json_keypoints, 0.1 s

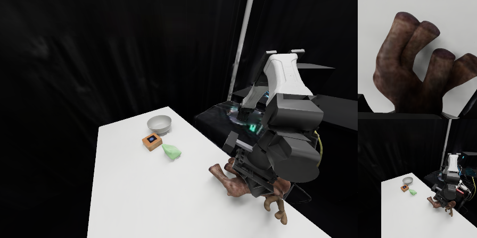R 382 273 85, 23 -8 -97, -91 -38 -19, 50. Camera 654 280 458, -41 -73 -55, -85 52 -5
{"arm": {"points": [354.1, 283.4, 200.8, 413.9, 286.8, 91.0, 350.4, 260.0, 78.0]}}

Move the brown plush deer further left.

{"arm": {"points": [349.6, 323.7, 192.2, 390.3, 324.4, 78.3, 364.7, 309.4, 73.0]}}
